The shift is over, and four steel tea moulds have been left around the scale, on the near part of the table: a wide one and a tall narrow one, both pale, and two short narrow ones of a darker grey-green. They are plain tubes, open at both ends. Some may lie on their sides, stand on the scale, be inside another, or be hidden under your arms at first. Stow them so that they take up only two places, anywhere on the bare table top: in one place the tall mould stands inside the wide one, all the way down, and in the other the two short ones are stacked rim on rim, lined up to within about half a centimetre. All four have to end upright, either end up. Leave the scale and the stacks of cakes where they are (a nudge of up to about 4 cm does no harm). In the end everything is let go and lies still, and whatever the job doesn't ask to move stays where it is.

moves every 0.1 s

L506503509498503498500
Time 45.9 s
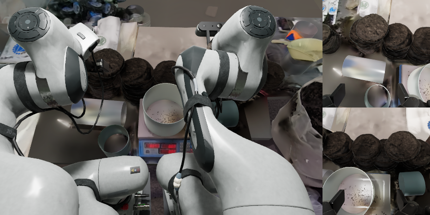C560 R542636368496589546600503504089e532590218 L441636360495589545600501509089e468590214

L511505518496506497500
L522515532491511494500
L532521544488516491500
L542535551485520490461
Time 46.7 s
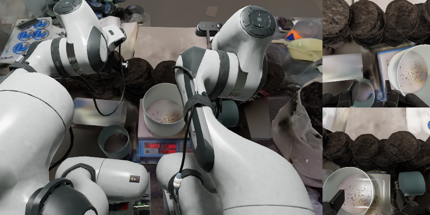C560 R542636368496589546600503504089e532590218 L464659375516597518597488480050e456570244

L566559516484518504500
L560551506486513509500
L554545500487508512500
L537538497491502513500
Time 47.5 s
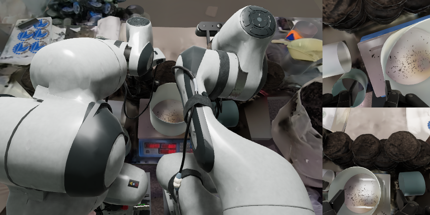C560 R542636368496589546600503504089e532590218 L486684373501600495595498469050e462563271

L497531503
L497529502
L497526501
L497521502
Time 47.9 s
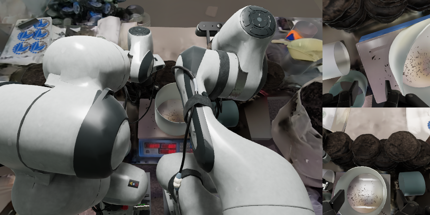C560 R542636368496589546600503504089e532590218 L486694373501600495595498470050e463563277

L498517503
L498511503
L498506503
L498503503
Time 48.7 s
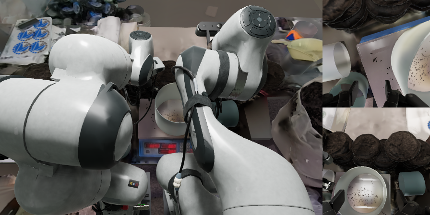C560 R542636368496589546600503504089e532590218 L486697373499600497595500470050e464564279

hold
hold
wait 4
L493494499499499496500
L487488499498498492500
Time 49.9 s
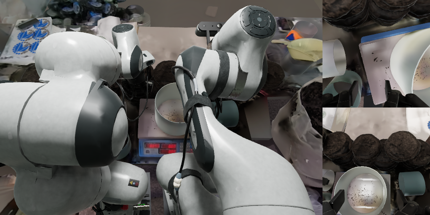C560 R542636368496589546600503504089e532590218 L483691375511599494597488480050e462564277

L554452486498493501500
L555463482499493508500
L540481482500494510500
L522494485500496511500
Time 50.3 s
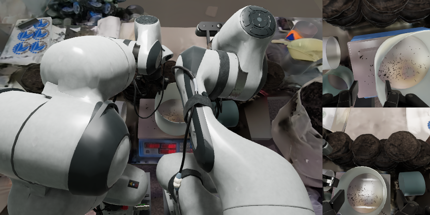C560 R542636368496589546600503504089e532590218 L497683373506600495599494486050e464563272

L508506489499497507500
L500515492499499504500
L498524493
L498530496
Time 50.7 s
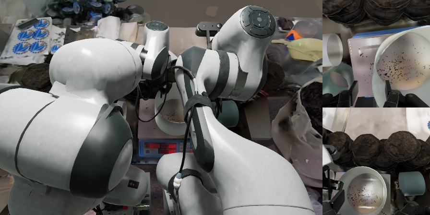C560 R542636368496589546600503504089e532590218 L499687370499600495599500488050e465563273

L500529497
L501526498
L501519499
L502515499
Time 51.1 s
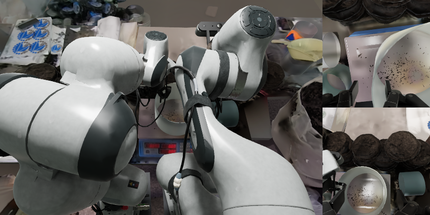C560 R542636368496589546600503504089e532590218 L498695369499600495599500488050e466564278

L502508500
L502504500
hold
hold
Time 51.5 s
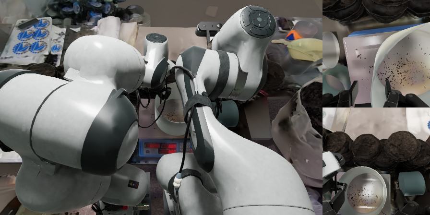C560 R542636368496589546600503504089e532590218 L498697369499600494599500488050e466564279

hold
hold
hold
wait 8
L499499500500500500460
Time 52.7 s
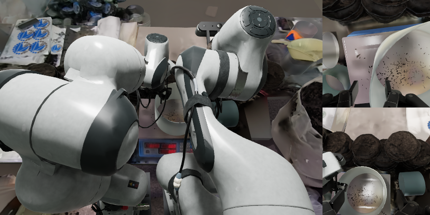C560 R542636368496589546600503504089e532590218 L499697369499600494599500488049e466564279

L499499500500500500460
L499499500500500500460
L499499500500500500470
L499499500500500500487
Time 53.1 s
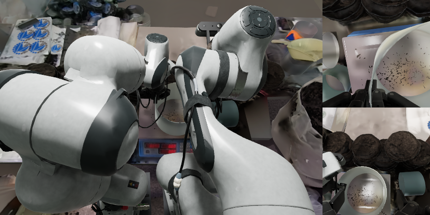C560 R542636368496589546600503504089e532590218 L499697369499600494599500488006e466564279

L499500500500499500493
L500500500500499500494
L500500500500499500494
L500496500
L500491500
L500481500
L500470500
L500464500
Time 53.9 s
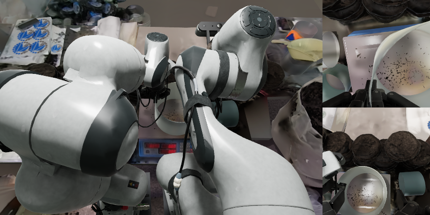C560 R542636368496589546600503504089e532590218 L499696369499600494599501489006e466564279

L500461500
L500467499
L500475499
L500481498
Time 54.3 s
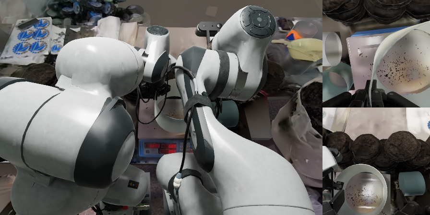C560 R542636368496589546600503504089e532590218 L499690370498600494599501489006e465563275

L500485498
L500486498
L500486498
L501487499
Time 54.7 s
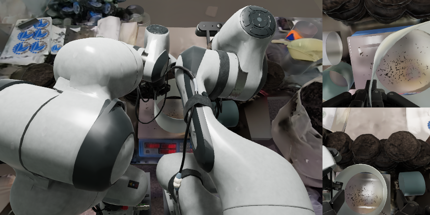C560 R542636368496589546600503504089e532590218 L498689369498600494599501489006e465563274

L501489500
L502494500
L502498499
L502502499
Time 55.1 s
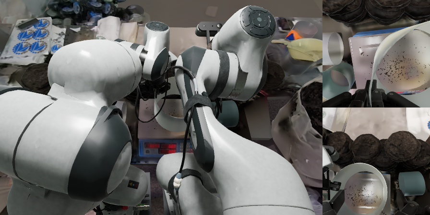C560 R542636368496589546600503504089e532590218 L498686369498600495599501489006e464563272

L502503499
L501503500
L501503500
L501503500
L501503500
L501503500
L501503500
L501503500
L501503501
L501502501
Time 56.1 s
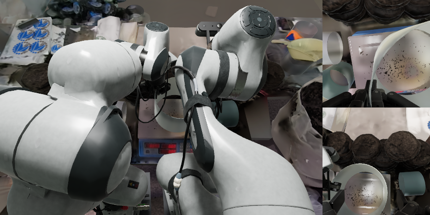C560 R542636368496589546600503504089e532590218 L498686369499600494599501489006e464563272

L501502502
L501501502
L501500502
L501500503
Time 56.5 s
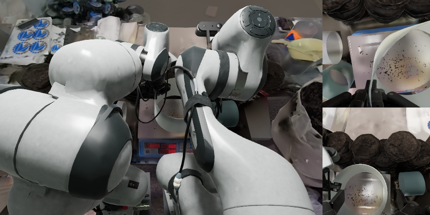C560 R542636368496589546600503504089e532590218 L498687369499600494599500489006e464563272

L501499503
L501499503
L489498502500500499494
L477496501
L456495500498500500494
L439494497
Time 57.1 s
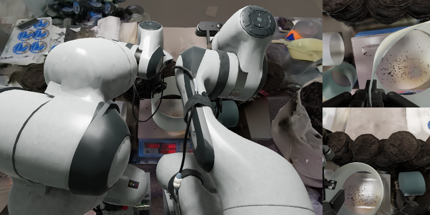C560 R542636368496589546600503504089e532590218 L493687371501600493599499488006e463563273

L422493492497499501494
L411492488497500502494
L405492483498500503494
L405492480498500503494
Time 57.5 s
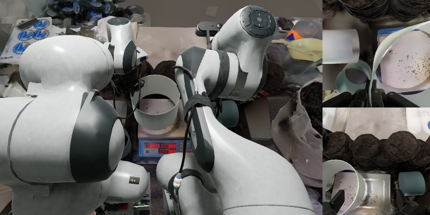C560 R542636368496589546600503504089e532590218 L472687372502600491599497490006e461563272

L407493477499499503494
L409494475498499503494
L411494474498499503494
L412495473498499503494
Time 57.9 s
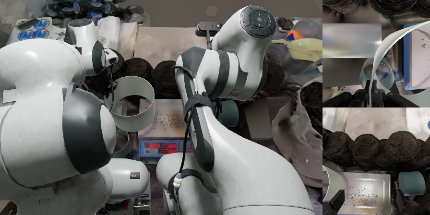C560 R542636368496589546600503504089e532590218 L440687368502600490600497492006e458564270

L413494473498499503494
L413494475498499503494
L413495477497499503494
L412497478497499503494
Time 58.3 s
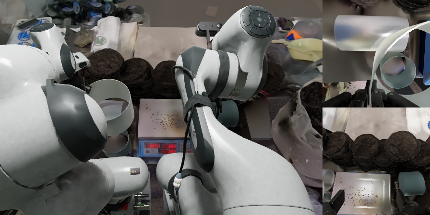C560 R542636368496589546600503504089e532590218 L414686362503600492600497494006e455564270

L411501478496498503494
L410503478495498503494
L409506477495498503494
L409507477496498503494
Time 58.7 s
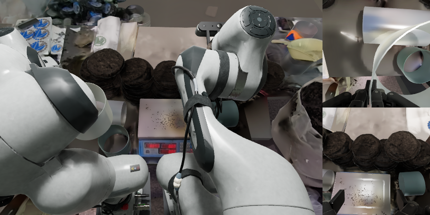C560 R542636368496589546600503504089e532590218 L388686355502600492600498498006e452564276

L411511478496497503494
L413513478497497501494
L416519479497496501494
L416523479497496500494
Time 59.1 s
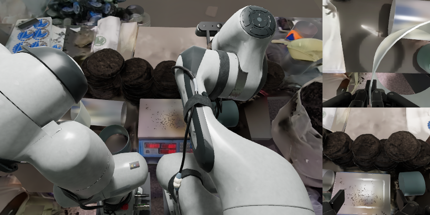C560 R542636368496589546600503504089e532590218 L362689348501600492600499501006e445567289

L419533480497495500494
L422542481498495500494
L431556485498494500494
L439567488498494499494
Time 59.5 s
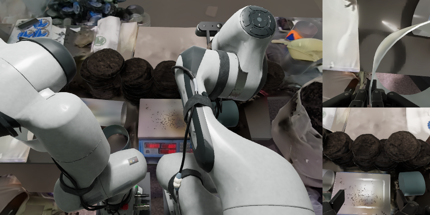C560 R542636368496589546600503504089e532590218 L339700342500600494600500508006e435575304

L455578495498494499494
L468585500499495498494
L483581505500495498494
L493573507500496497494
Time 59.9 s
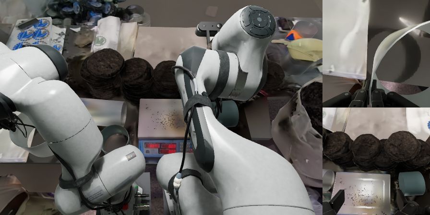C560 R542636368496589546600503504089e532590218 L328724342500600494599501513006e422589317

L499556507500497497494
L502542506501498497494
L503528504501498498494
L504520501
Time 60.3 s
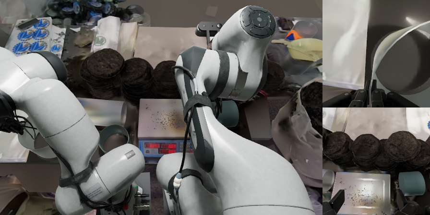C560 R542636368496589546600503504089e532590218 L327738344500600494599501515006e417598322

L505514498
L506512497
L506511497
L506510498
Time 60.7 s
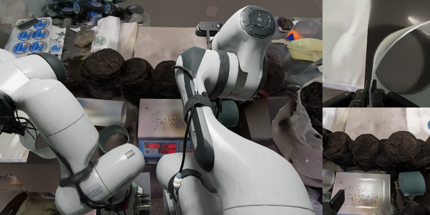C560 R542636368496589546600503504089e532590218 L327740344500600494599501516006e416600323

L506510498
L507509498
L507509498
L507508498
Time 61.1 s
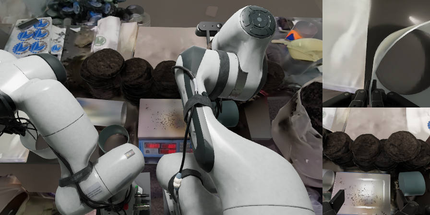C560 R542636368496589546600503504089e532590218 L327742344500600494599501516006e415601323

L507506498
L507505498
L507504497
L507504497
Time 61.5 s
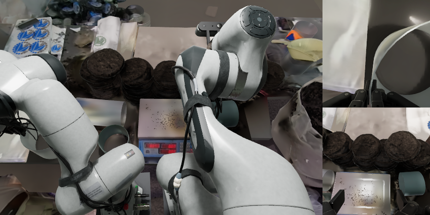C560 R542636368496589546600503504089e532590218 L327743344500600494599501516006e415601323

L507504497501500497494
L506503497
L505502497
L504500498
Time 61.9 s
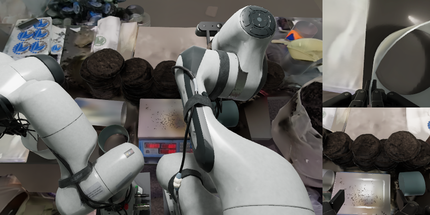C560 R542636368496589546600503504089e532590218 L328744344502600495599499516006e414601322

L504499499
L505499500
L504499500
L504499499
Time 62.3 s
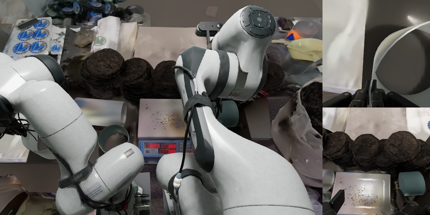C560 R542636368496589546600503504089e532590218 L328744344502600495599498516006e413601322

L503498499
L502498499
L501498499
L501498499
L501498499
L501498499
L501498499
L501498499
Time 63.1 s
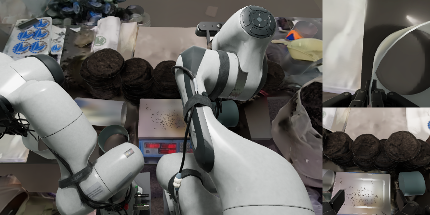C560 R542636368496589546600503504089e532590218 L329744344503600495599498516006e413601322

L501498499
L500498499
L500498499
L500498499499500500540
L500498499499500500540
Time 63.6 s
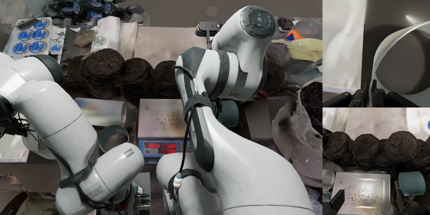C560 R542636368496589546600503504089e532590218 L329743344503600495599498516013e414601322

L500499499500499500540
L499502498499499501530
L500507497499499501516
L501509497
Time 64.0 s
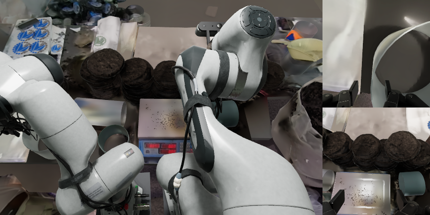C560 R542636368496589546600503504089e532590218 L329742344504600495599497516050e414600321

L500508498
L497506500
L496505502
L495505502
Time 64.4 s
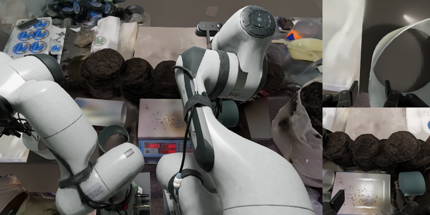C560 R542636368496589546600503504089e532590218 L330742343504600495599497516050e414600321

L496505501
L496504500
L497503500
L497501501
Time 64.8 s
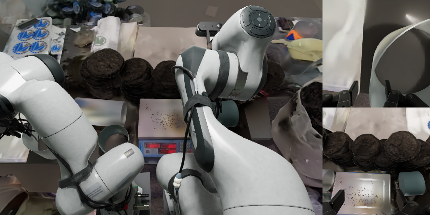C560 R542636368496589546600503504089e532590218 L329744343503600494599498516050e414600322

L497499502
L497486502
L498473502
L500455502502502504500
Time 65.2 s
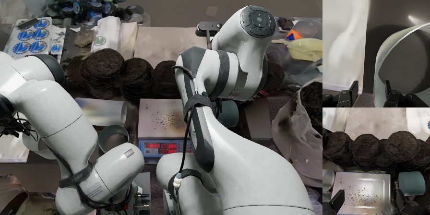C560 R542636368496589546600503504089e532590218 L327742344501600494599500516050e415599321

L505440502504504507500
L515433506507509513500
L525433507510513519500
L538445514511519521500
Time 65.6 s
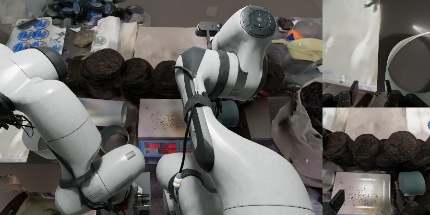C560 R542636368496589546600503504089e532590218 L323725348483599500598517509050e422590318

L547457518511523520500
L553473526508528518500
L553483533507531516500
L550493539504534513500
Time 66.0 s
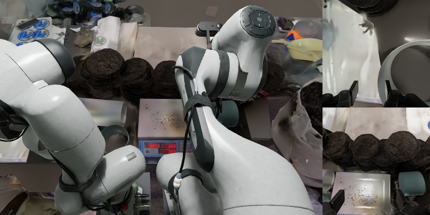C560 R542636368496589546600503504089e532590218 L335719359465592515592537486050e429581312

L545498541503535510500
L538502540501536507500
L533503539500537504500
L528505537499538501500
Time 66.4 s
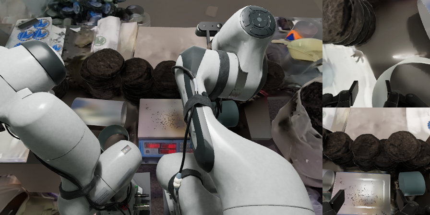C560 R542636368496589546600503504089e532590218 L348721374468590530579543455050e425581307

L525509537499538499500
L523512536499537497500
L521515537499537494500
L519515537500537491500
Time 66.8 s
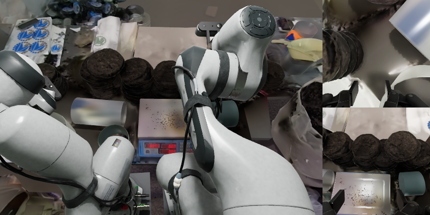C560 R542636368496589546600503504089e532590218 L358725384484591537559539429050e415585300

L517515537501537489500
L516514535503537487500
L515514534504536486500
L517514533506535484500
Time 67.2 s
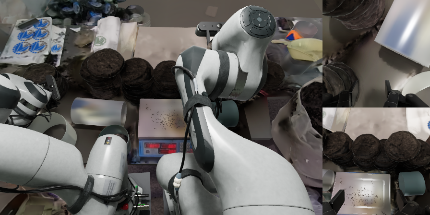C560 R542636368496589546600503504089e532590218 L365730392510592537535531412050e402594293

L518514532507534483500
L519515531509534482500
L519515529510533481500
L518514526511530481500
